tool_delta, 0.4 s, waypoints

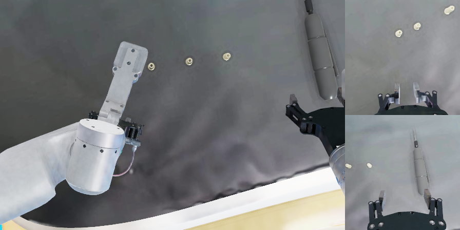R 234 848 298, -11 56 82, 99 -2 15, 71. L -96 932 289, 2 88 47, 96 11 -25, 26. Camera 1776, 0 95 31, 100 0 0

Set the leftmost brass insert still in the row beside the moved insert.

L600490524500501500501
